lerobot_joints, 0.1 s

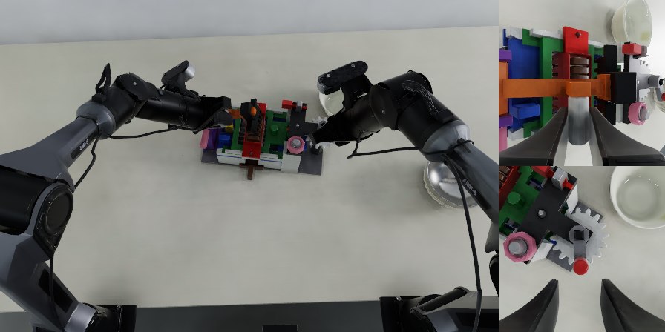R joints 23 89 -67 1 53 -1, 330 -167 191, 31 13 -94, 37 -93 0, 32. L joints -15 107 -71 -57 45 24, 382 60 148, 20 -66 -73, -11 -75 65, 15. Camera -17 -1 830, 40 1 -92, -2 -100 -2
{"right_j1.pos": 22.8, "right_j2.pos": 89.4, "right_j3.pos": -67.5, "right_j4.pos": 0.8, "right_j5.pos": 53.1, "right_j6.pos": -0.6, "right_grip.pos": 33, "left_j1.pos": -14.9, "left_j2.pos": 106.9, "left_j3.pos": -70.7, "left_j4.pos": -56.9, "left_j5.pos": 45.0, "left_j6.pos": 23.6, "left_grip.pos": 15}

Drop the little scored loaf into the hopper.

{"right_j1.pos": 22.8, "right_j2.pos": 89.4, "right_j3.pos": -67.5, "right_j4.pos": 0.8, "right_j5.pos": 53.1, "right_j6.pos": -0.6, "right_grip.pos": 32, "left_j1.pos": -15.5, "left_j2.pos": 107.4, "left_j3.pos": -70.4, "left_j4.pos": -56.8, "left_j5.pos": 44.0, "left_j6.pos": 23.6, "left_grip.pos": 30}
